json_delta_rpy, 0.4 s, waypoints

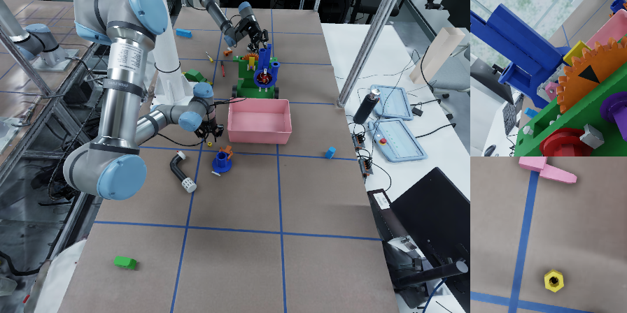R 256 -391 85, 0 1 -100, 99 14 1, 46. L 505 146 234, 37 -86 -34, -65 1 -76, 45. Camera 420 -1132 1012, -3 57 -82, 100 5 0

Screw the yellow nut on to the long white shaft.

{"right": {"position": {"x": -6.1, "y": -5.4, "z": -6.4}, "rotation": {"roll": -1.6, "pitch": 0.1, "yaw": 2.1}}, "left": {"position": {"x": 0.1, "y": 0.0, "z": 0.0}, "rotation": {"roll": 0.0, "pitch": 0.0, "yaw": -0.1}, "grip": 0.52}}
